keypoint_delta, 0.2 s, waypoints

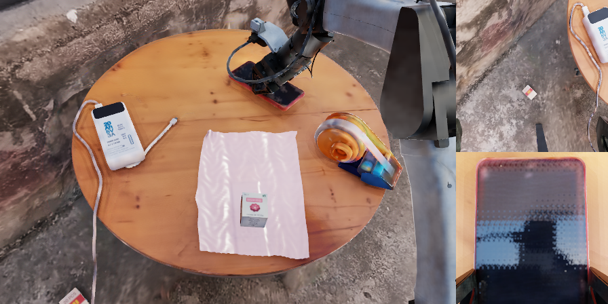R 112 489 556, -34 90 28, 69 4 72, 76. L -403 211 228, -3 88 47, 100 0 7, 98. Camera 529, 4 81 59, 100 -5 0

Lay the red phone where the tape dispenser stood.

R515492522532499554485493485 L500500500
